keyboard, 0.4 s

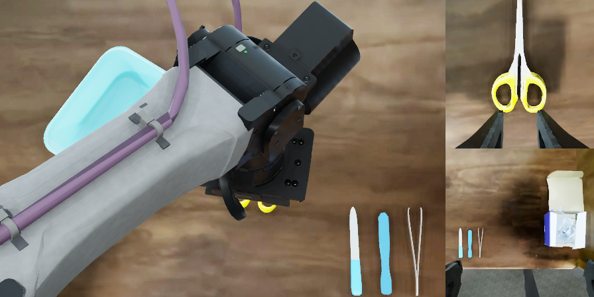R 261 391 121, 3 89 46, 100 -2 -3, 90. L -20 656 176, 0 100 1, 99 0 -17, 25. Camera 700, -8 95 31, 100 8 0

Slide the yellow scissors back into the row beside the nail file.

L> f1 s1 x1
